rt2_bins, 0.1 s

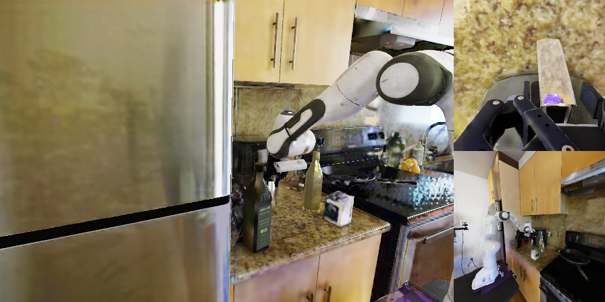R 661 100 133, 27 -1 -96, 3 100 0, 60. Camera -168 653 507, 90 -37 -22, -38 -93 1

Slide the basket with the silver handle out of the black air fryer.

0 128 128 128 128 128 128 80
